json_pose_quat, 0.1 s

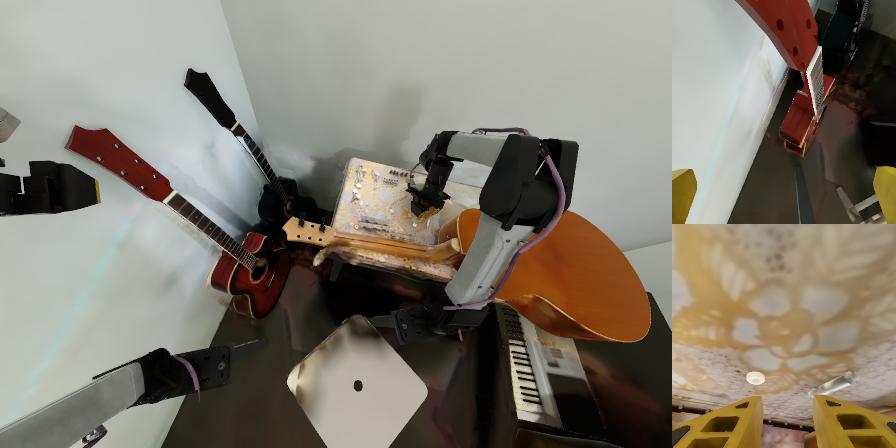R 310 -397 32, -38 0 -92, 10 -99 -4, 26. L 275 361 309, 46 2 -89, 0 -100 -2, 94. Camera 50 -1 567, 44 -15 -88, -17 -98 9
{"right": {"position": [0.310, -0.397, 0.032], "rotation": [0.010, -0.979, -0.054, 0.195], "gripper": 0.026}, "left": {"position": [0.275, 0.361, 0.309], "rotation": [0.009, -0.972, 0.001, -0.234], "gripper": 0.094}}

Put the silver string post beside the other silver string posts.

{"right": {"position": [0.306, -0.416, 0.043], "rotation": [-0.004, -0.983, -0.056, 0.177]}}
